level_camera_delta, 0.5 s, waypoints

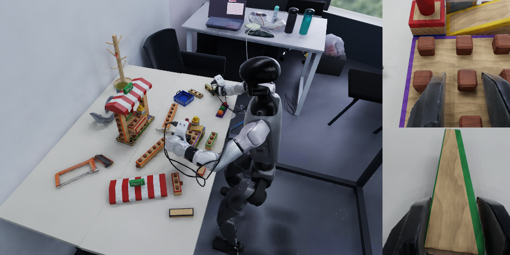R 132 955 1306, -53 51 68, 79 0 62, 32. L -18 897 873, 34 51 79, 92 1 -40, 25. Camera 972, 0 70 72, 100 0 0

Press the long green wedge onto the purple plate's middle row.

R491450469522473511484 L498466491491503532525
